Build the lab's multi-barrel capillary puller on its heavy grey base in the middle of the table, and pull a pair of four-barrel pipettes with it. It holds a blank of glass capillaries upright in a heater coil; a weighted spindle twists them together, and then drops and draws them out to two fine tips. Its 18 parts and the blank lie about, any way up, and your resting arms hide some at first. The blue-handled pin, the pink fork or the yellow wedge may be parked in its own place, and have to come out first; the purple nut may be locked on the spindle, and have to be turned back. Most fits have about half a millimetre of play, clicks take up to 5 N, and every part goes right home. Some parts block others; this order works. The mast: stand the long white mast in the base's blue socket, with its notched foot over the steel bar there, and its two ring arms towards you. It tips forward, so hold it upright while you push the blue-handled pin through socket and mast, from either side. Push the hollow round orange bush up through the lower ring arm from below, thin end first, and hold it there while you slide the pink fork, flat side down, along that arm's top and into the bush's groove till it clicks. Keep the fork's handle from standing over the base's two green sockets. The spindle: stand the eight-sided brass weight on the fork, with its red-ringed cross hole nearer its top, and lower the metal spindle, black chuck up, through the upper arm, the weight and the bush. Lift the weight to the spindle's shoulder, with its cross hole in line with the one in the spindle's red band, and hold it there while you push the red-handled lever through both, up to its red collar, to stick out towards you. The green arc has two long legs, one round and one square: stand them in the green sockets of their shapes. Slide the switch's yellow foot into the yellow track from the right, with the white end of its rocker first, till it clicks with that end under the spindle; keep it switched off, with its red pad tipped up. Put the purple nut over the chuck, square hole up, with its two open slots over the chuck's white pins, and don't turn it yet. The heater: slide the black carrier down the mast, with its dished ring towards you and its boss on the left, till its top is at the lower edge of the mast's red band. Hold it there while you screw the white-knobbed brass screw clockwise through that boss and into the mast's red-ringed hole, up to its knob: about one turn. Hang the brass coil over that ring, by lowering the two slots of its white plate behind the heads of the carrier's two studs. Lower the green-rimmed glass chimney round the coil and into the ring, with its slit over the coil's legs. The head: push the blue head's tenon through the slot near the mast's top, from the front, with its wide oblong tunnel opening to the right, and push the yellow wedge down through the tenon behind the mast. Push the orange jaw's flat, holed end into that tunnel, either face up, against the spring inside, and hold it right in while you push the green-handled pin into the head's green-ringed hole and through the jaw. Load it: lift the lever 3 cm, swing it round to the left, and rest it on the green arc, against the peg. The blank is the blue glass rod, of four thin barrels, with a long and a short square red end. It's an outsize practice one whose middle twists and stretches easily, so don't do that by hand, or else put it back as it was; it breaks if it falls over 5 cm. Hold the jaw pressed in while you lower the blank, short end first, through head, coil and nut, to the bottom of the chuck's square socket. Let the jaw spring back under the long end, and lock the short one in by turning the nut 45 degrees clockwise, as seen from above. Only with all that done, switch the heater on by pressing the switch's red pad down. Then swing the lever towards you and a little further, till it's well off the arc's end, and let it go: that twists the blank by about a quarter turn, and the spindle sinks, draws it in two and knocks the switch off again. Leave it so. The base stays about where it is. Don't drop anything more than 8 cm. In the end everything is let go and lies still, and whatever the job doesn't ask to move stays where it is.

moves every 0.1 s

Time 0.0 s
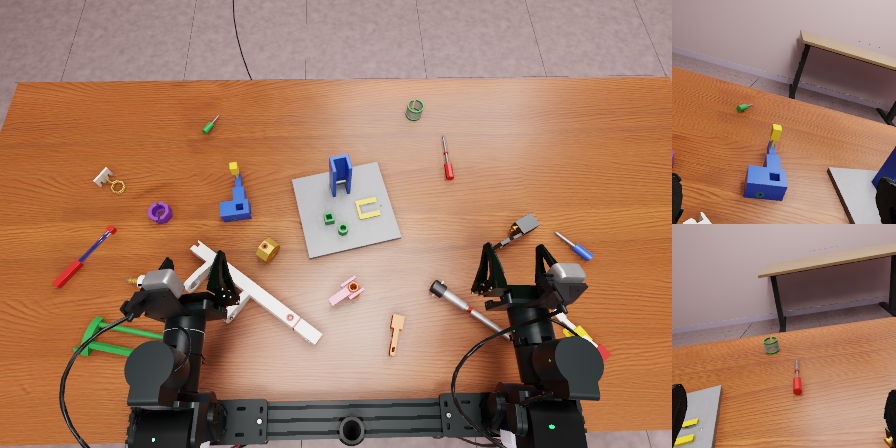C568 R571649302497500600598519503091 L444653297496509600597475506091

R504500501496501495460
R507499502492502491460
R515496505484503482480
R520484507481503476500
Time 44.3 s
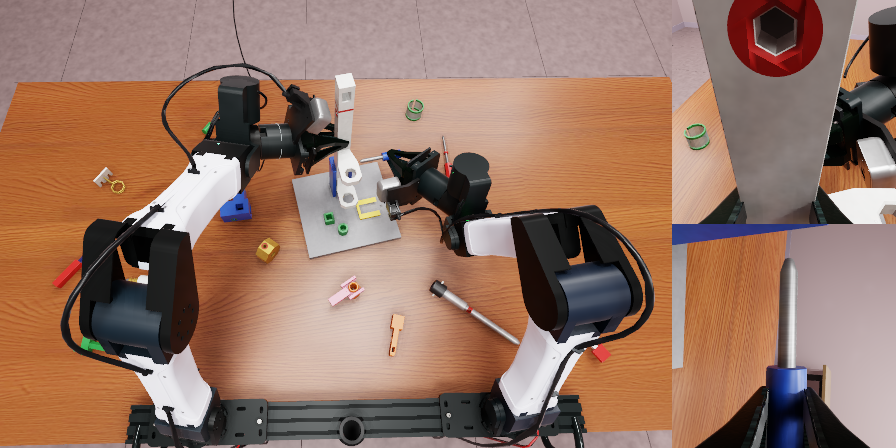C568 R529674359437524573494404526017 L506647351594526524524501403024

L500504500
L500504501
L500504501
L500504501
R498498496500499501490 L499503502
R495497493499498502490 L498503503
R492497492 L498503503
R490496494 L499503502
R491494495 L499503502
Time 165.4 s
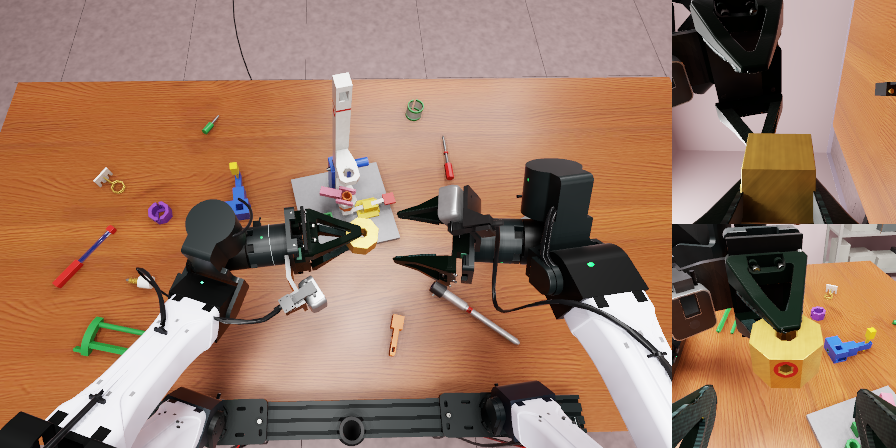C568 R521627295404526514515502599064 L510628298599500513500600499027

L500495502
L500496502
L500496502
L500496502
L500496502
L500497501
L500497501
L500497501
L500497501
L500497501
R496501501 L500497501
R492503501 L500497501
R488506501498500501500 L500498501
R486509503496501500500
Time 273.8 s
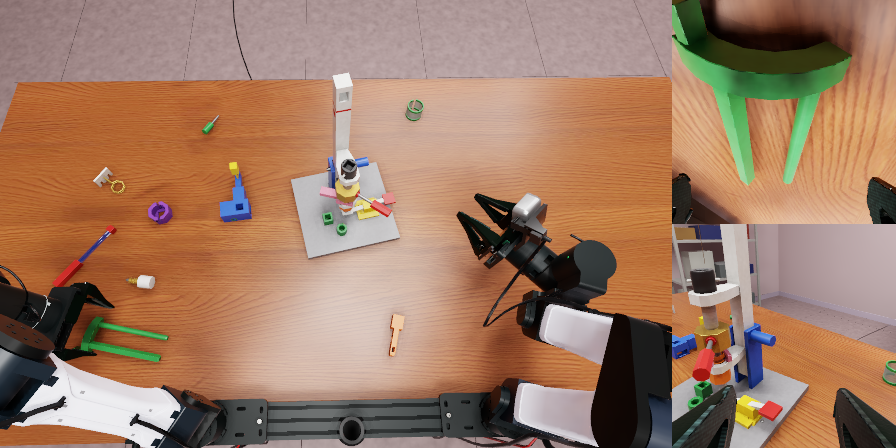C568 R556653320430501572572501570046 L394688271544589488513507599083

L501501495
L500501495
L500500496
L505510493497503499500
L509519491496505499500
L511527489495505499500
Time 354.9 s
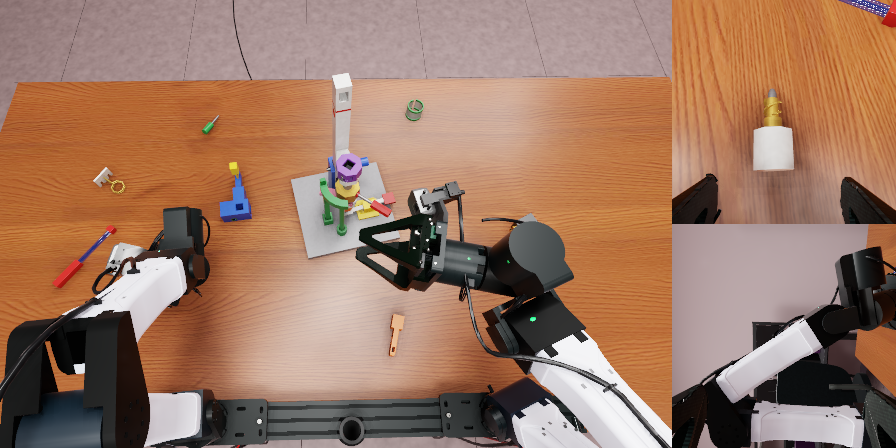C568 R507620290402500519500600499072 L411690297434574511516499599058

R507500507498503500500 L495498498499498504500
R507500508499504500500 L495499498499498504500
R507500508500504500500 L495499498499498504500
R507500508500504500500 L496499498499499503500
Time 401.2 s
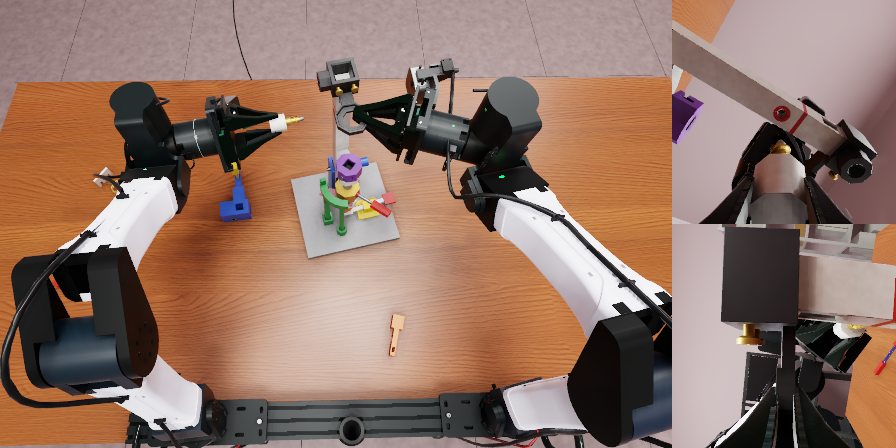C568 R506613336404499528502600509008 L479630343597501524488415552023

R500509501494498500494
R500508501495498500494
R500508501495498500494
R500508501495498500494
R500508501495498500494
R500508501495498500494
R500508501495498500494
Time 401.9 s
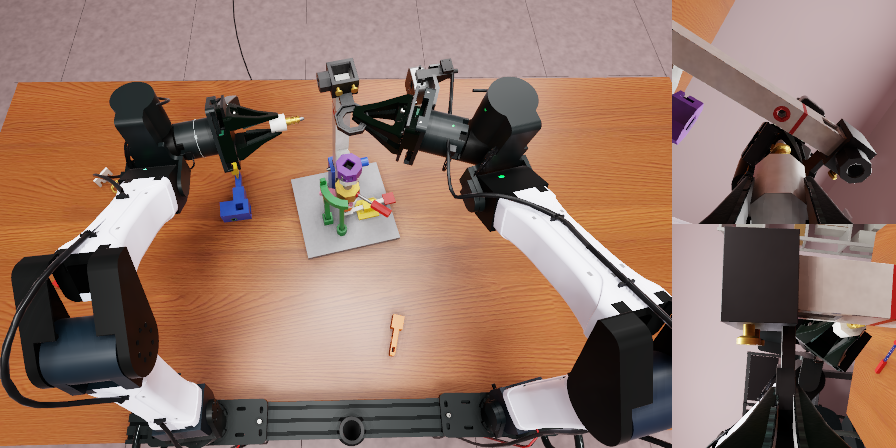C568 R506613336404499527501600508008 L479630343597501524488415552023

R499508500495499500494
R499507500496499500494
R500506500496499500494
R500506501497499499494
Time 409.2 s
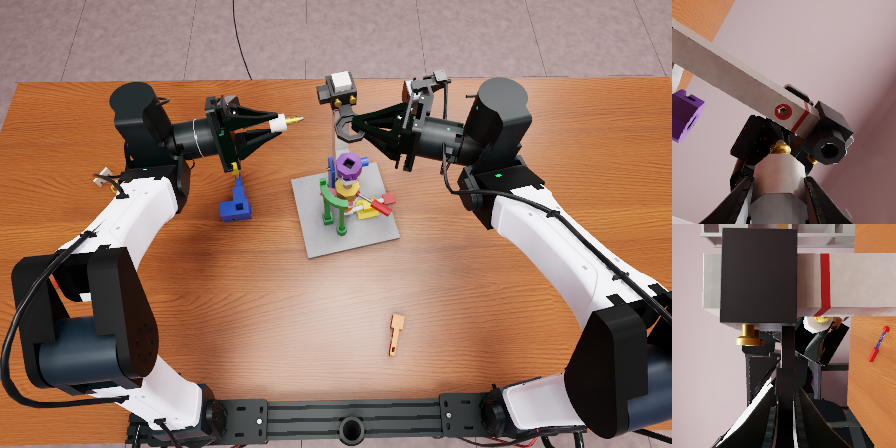C568 R506619337404505527504600498008 L479630343597501524488415552023

R501501498502501502493
R501503498502502502493
R501504498499502501493
R501503499496502500493
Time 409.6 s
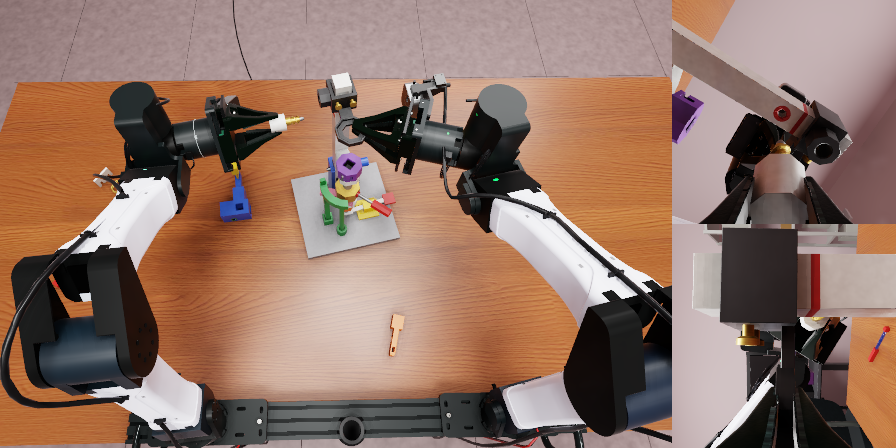C568 R506620337404503526503600499008 L479630343597501524488415552023

R501503500496502500493
R501504500497502500493
R501506500500502501493
R501509500502502501493
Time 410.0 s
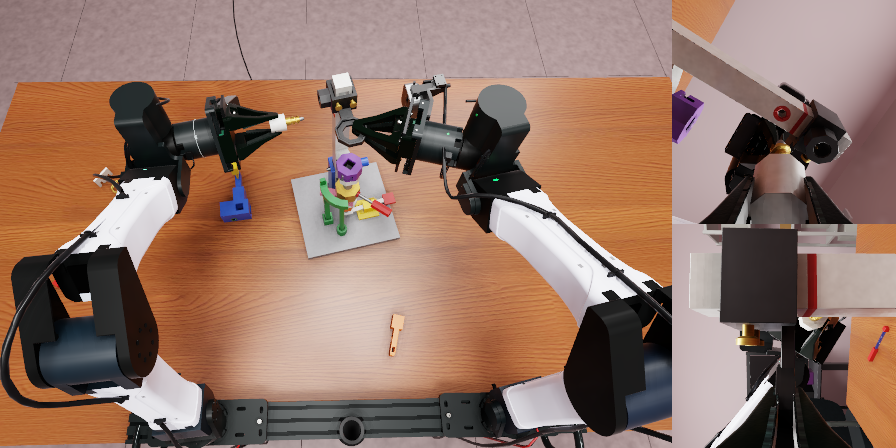C568 R506621337404503526503600499008 L479630343597501524488415552023

R501512500
R501510501
R501508501
R501507500498503501493
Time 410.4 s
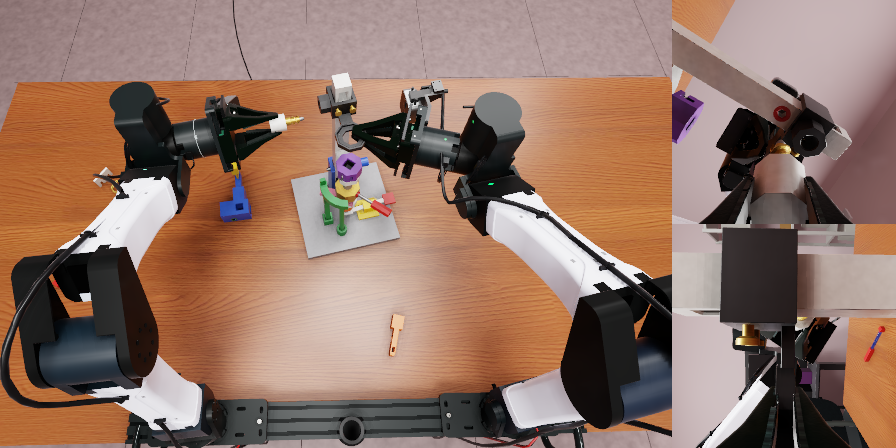C568 R506624337403503526503600500008 L479630343597501524488415552023

R501506500496503500493
R501507500497503500493
R501507501499503501493
R501509501501503501493
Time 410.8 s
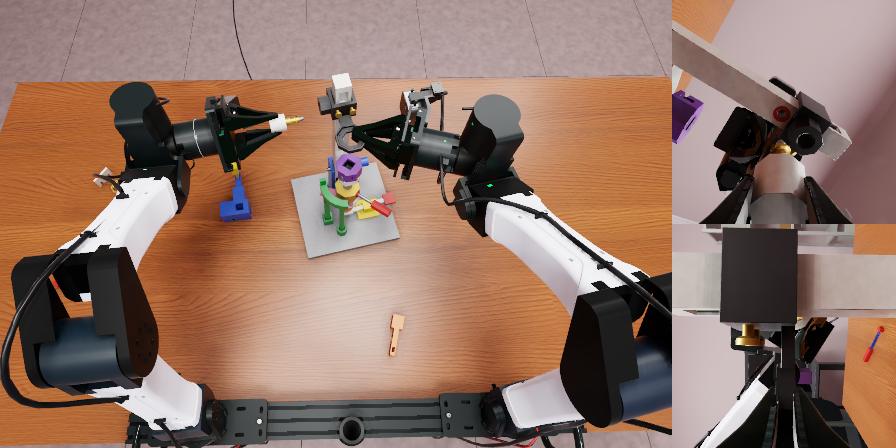C568 R506625337403503526503600500008 L479630343597501524488415552023

R501510501502503501493
R501504501502503501493
R501499501502503501493
R501496500502503501493
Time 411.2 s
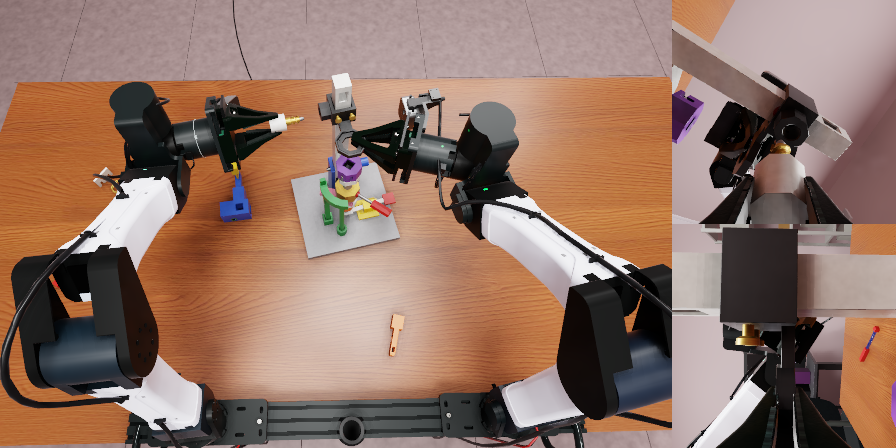C568 R506628337403503526503600500008 L479630343597501524488415552023

R501496501502503501494
R501496501502503501493
R501496501502503501493
R501496501502503501493
R501496500502503501493
R501495501501503501493
R501494501502502501493
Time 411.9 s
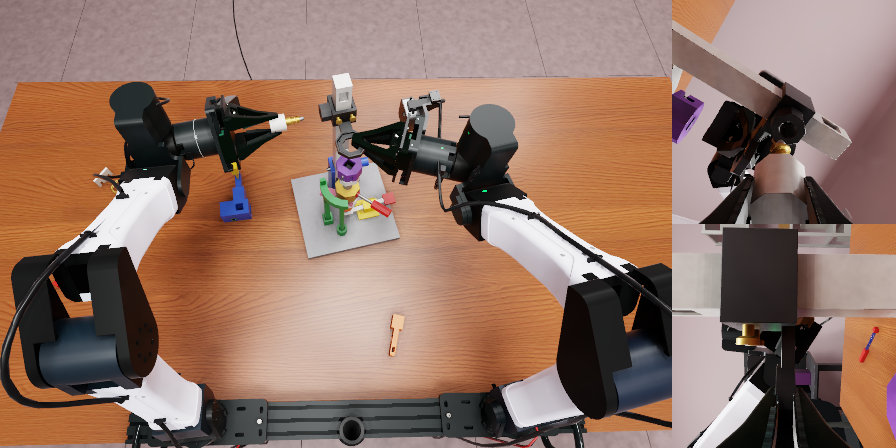C568 R506629337404503526503600499008 L479630343597501524488415552023

R501494501502502501493
R500493500502502501494
R500494500502502501494
R501494501502502501494
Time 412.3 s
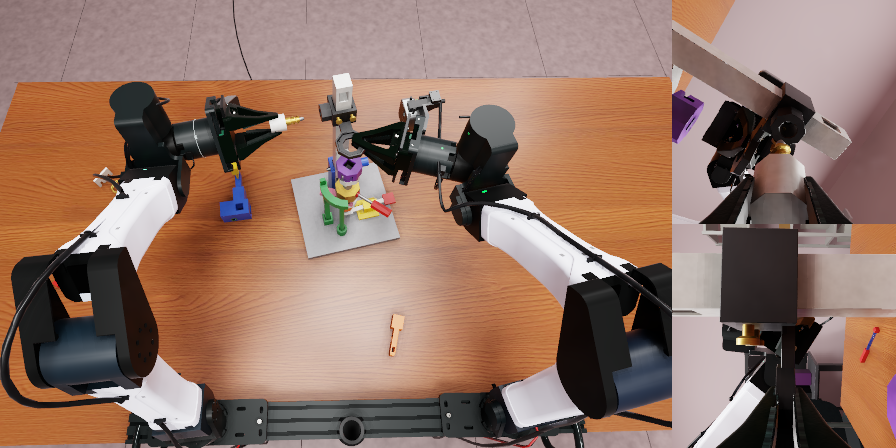C568 R506629337404502526502600499008 L479629343597501524488415552023

R501493501502502501494
R500494501502502500494
R500494501502502500494
R500493501502502501494
R500493501502502501493
R500493501502502501494
R500493501502502500493
R501494501502502500494
R500493501503502500493
R500493501502502501494
R501493501502502501494
R500495500500502499494 L504500500505500500490
R500497500498501498493 L507499500510500501490
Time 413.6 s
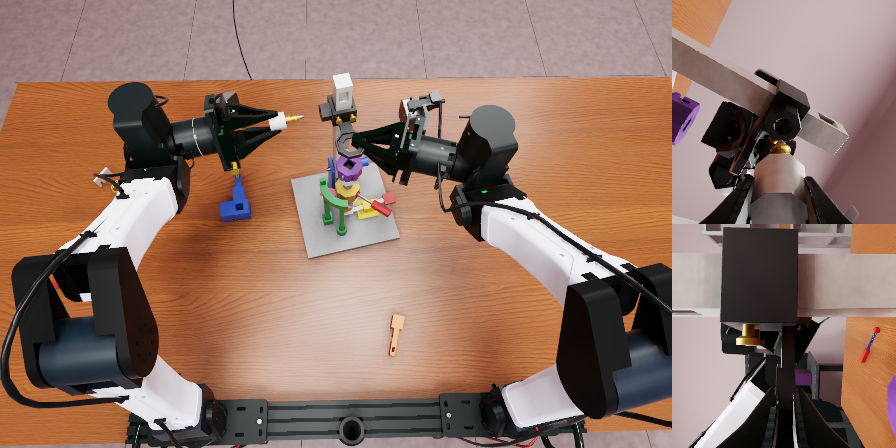C568 R507629337404503527503600499008 L479628343597500524488412546023

R500497500 L512503501506500501490
R500497500 L515507503501500500490
R500498500500501500494 L517507504
R500499500501501501494 L517508504
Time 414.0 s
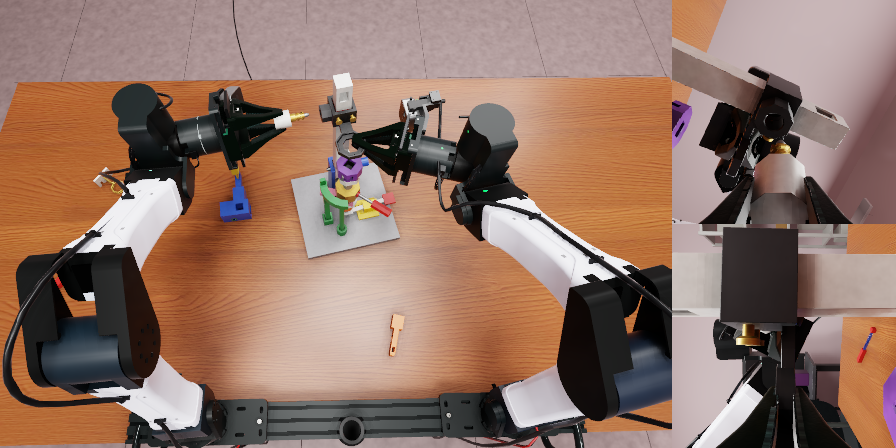C568 R507629337404504527504600499008 L482627343597499523489409541023

L512509505
L509509505
L507509504
L506509504
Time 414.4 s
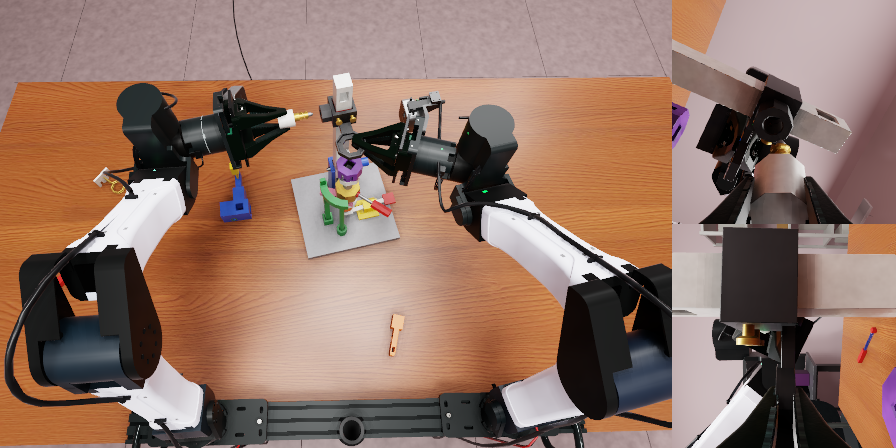C568 R507629337404503527503600499008 L483627343597499524489409541023

L506509504
L506509504
L506509504
L506509504
L506509504
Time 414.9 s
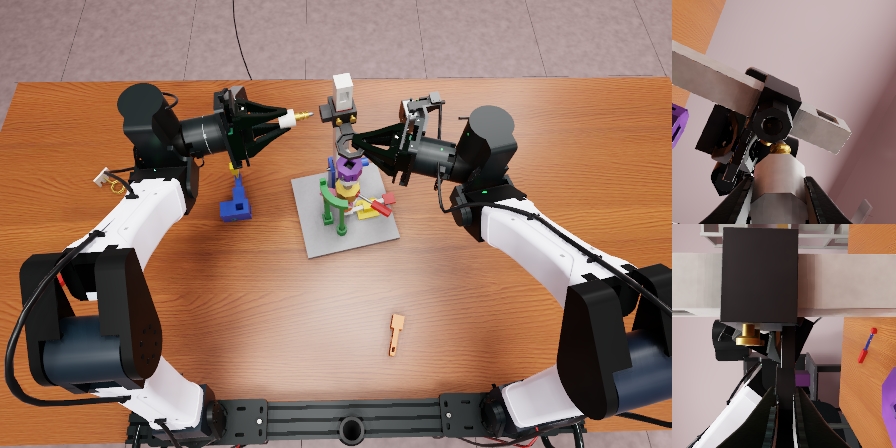C568 R507629337404503527503600499008 L483627343597499524489409541023

L505509503
L503509503
L502507502
L501505502
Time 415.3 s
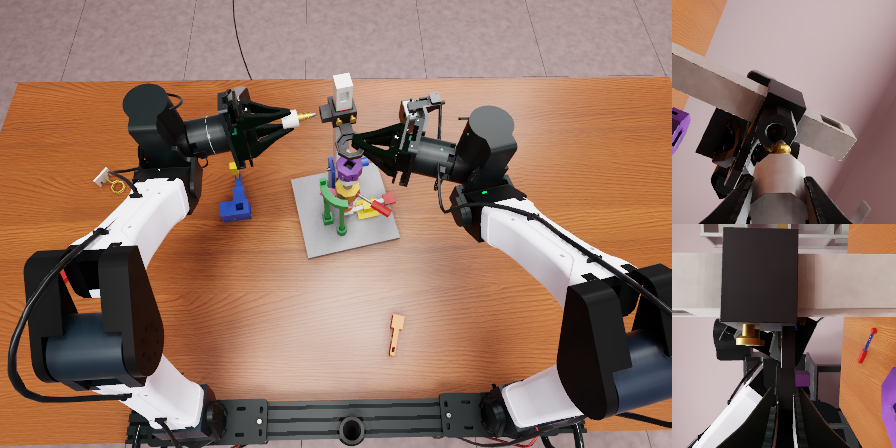C568 R507629337404503527503600499008 L484628344597499524489410541023

L501505501
L501505501
L501505501
L501505501
L501505501
L501504501
L500503500
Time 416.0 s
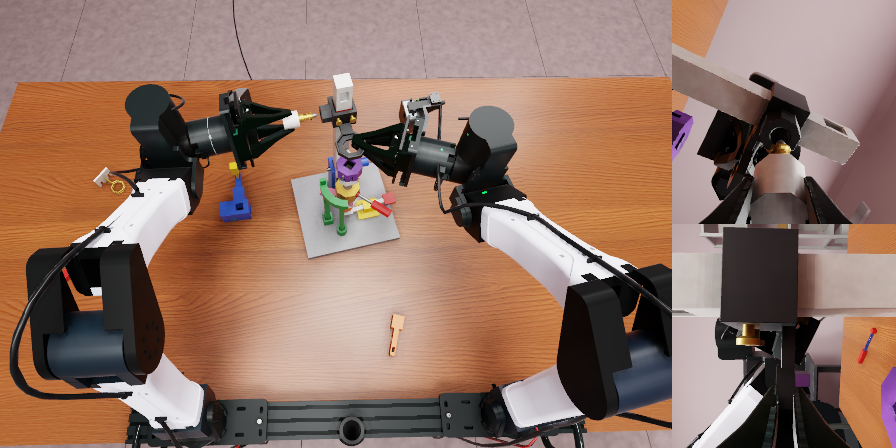C568 R507629337404503527503600499008 L484629344597499524489410542023

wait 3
R500500500501500500494 L502502500
R500500501502501500494 L503502501
R500501501 L505502501
R500502501 L505501501
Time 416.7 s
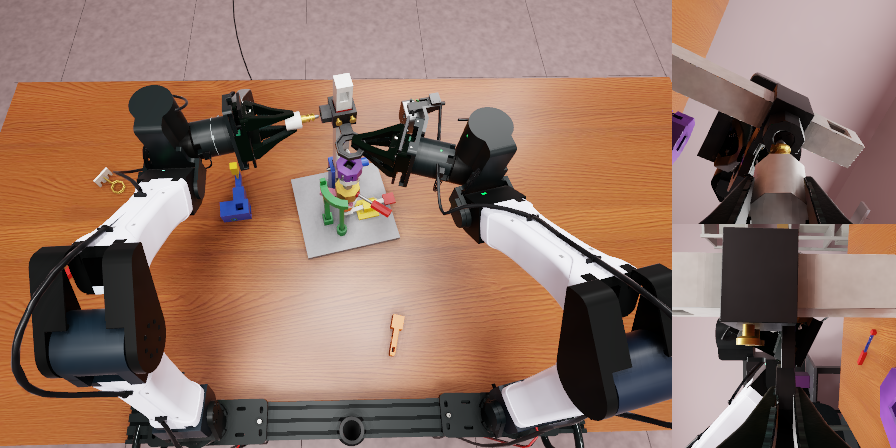C568 R506630337404503528503600499008 L485629344597499524489410543023

L504500501
L504500502
L503500502
L502500501
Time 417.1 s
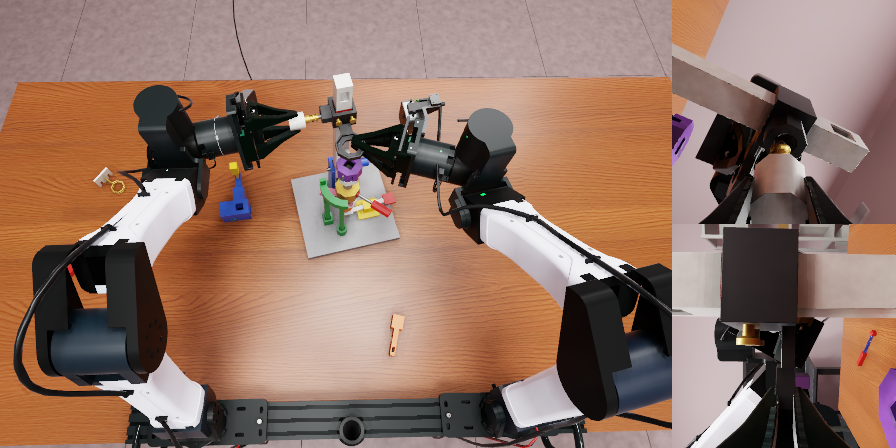C568 R506630337404503528503600500008 L487630344597499524489410543023

hold
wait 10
R500502501 L500498501501500500490
R500503501 L501497501502500500490
R500502501 L502497501
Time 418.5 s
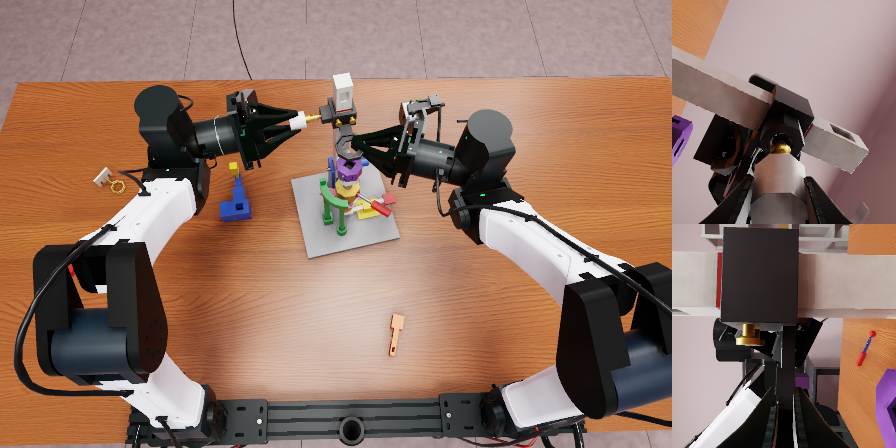C568 R506630337404503528503600500008 L487630345597499524489410542023

L503497502
L503498502
L503498502
L502497502
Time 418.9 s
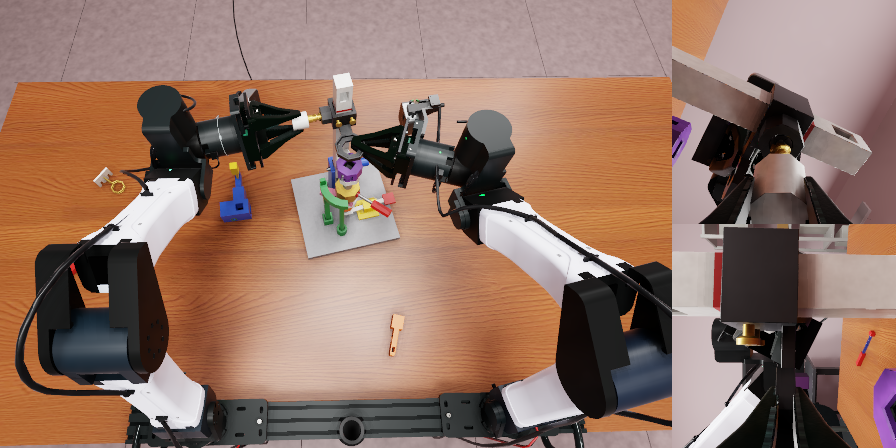C568 R506631337404503528503600500008 L488630345597499524489410542023

R500499501501500500494 L503497502
L503497503502499500490
L504496503
L505497502
L505498502
L505498502
L505497502
L505497502
L505497502
L505497502
L505497502
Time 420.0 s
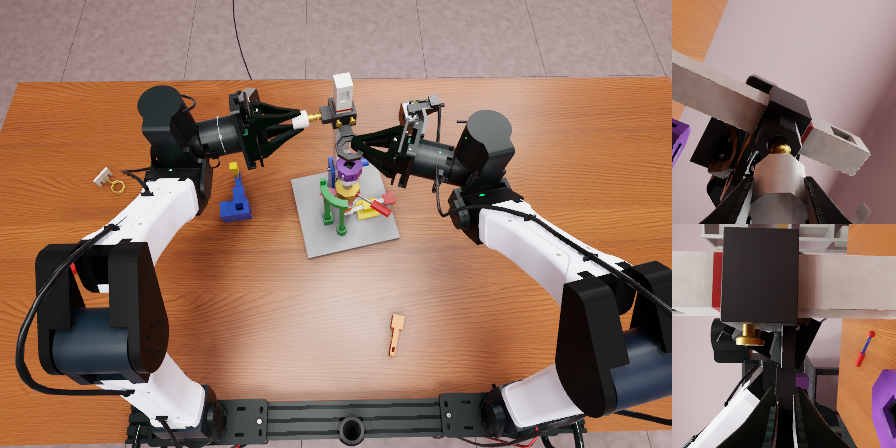C568 R506631337404503528503600500008 L488630345597499525489410542023

L505497502
L505498501
L504497501
L504497501
L502498501500500500490
R500497500501500501494 L499499500
R500497500502500501494 L498499500499501500490
R500497500 L497500500
